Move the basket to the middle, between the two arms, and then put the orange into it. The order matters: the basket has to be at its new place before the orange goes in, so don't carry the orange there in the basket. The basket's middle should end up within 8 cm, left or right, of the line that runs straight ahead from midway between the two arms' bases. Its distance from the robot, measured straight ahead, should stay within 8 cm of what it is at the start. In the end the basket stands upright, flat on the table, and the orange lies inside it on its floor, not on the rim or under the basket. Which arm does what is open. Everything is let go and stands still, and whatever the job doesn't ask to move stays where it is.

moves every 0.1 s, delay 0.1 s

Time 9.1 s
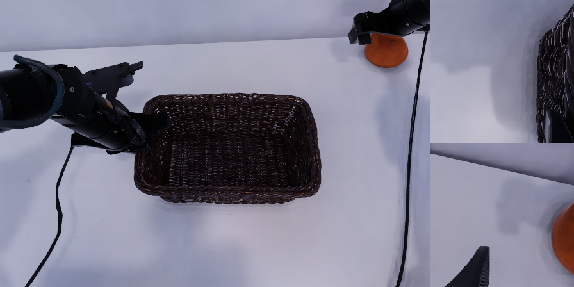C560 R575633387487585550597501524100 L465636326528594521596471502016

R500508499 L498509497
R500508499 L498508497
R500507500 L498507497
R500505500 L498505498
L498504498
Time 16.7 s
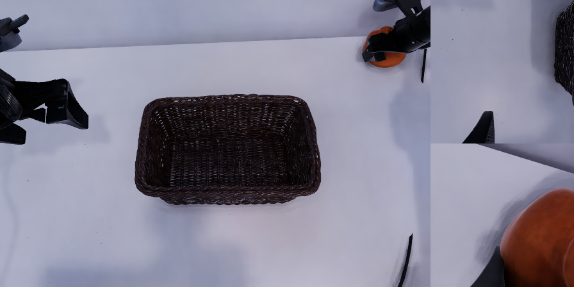C560 R588654395484590541595502531079 L440606316529594520595470504098

R493454495
R496472497
R499490497
R500497497
R502497497
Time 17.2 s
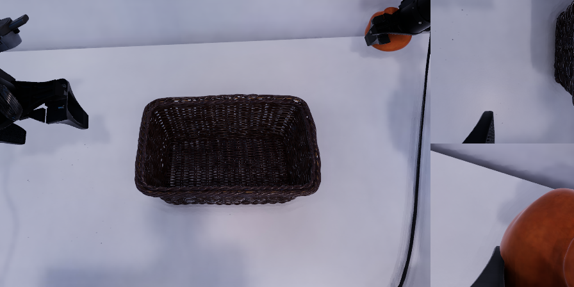C560 R585643395484589543595501532079 L440606316529594520595470504098

R502497498
R502497499
R501496500
R501496501
R501496501
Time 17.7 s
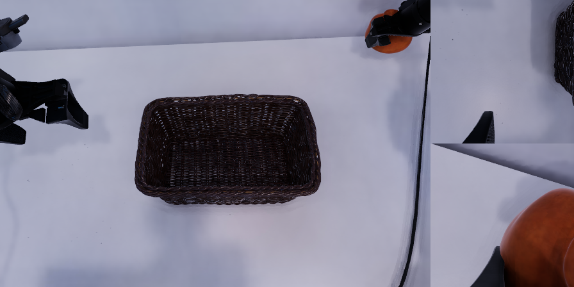C560 R586643394485590541595502532079 L440606316529594520595470504098

R501496501
R501496501
R501498501
hold
hold
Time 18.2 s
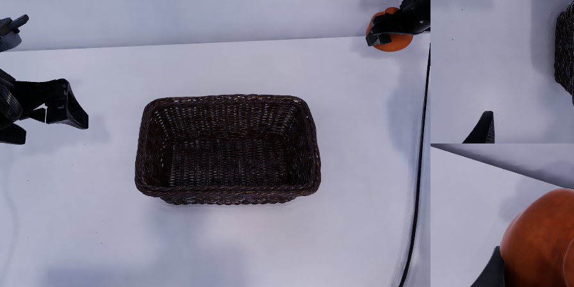C560 R586642394485589542595501532079 L440606316529594520595470504098

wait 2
R490495492500502500500
R479489483499503500500
R480490486
R474489486500502500500
R470489482500503500500
R467487477500504500500
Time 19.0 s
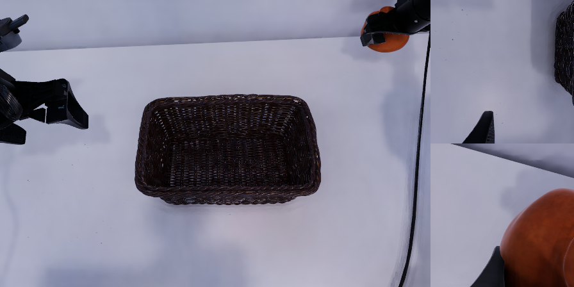C560 R578637387486590541596502528079 L440606316529594520595470504098

R476491484
R475490484
R471489481500502500500
R469487477499503500500
R477490483500503500500
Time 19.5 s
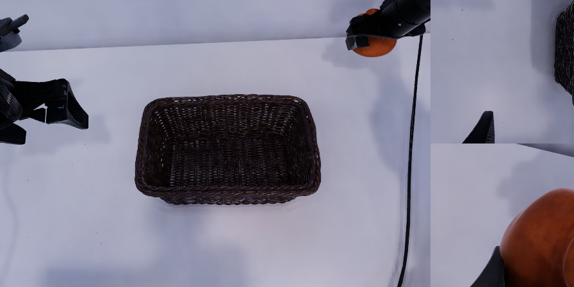C560 R568631379488590541597502523079 L440606316529594520595470504098

R474491483500503499500
R471491480
R468489476500504500500
R475492483
R474494482500502500500
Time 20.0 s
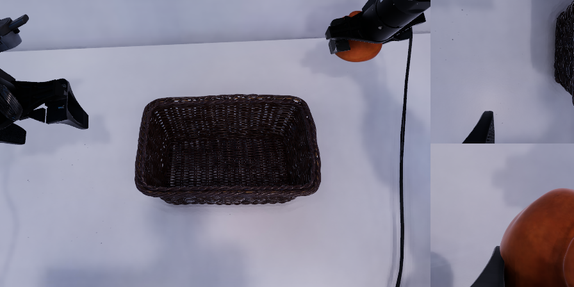C560 R556625371490591541598501520079 L440606316529594520595470504098

R472494479499502499500
R468493475499503499500
R475496481
R474498479499502500500
R473500475498503499500
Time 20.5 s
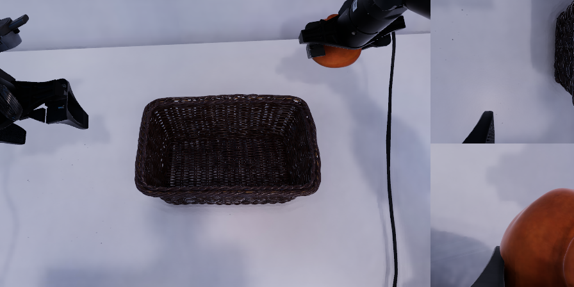C560 R546621364492590542599501517079 L440606316529594520595470504098

R469499471498504499500
R475501478498502499500
R475502478498502499500
R473503475498502499500
R469504471498504499500
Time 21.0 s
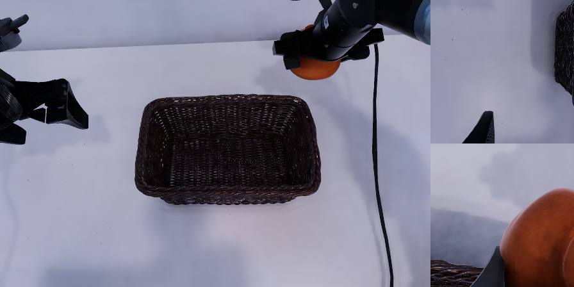C560 R536619356494591542599501513079 L440606316529594520595470504098

R476504477498502499500
R476504477498502499500
R474505475498502498500
R471505472498504498500
R477505477498502498500
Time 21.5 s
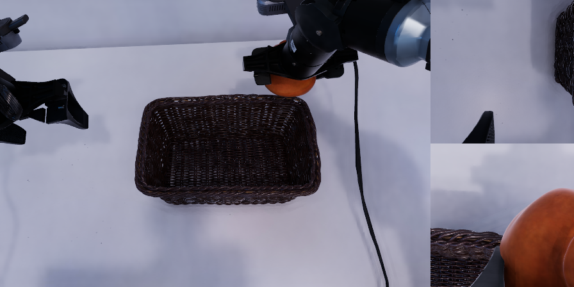C560 R524619347496591541600501509079 L440606316529594520595470504098

R478506477498502498500
R475507476499503498500
R471508473499504498500
R477508479499502498500
R478515481498502498500
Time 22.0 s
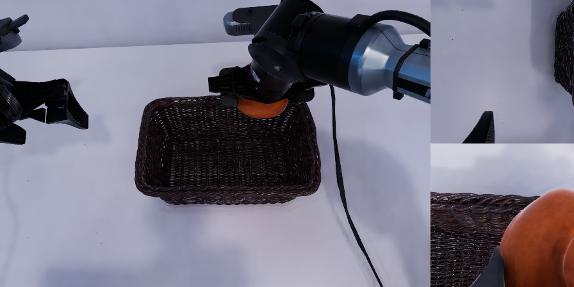C560 R511618336497591541600501505079 L440606316529594520595470504098

R477523480498502497500
R474529477498502497500
R480524482499501497500
R486531486499500497500
R489539489
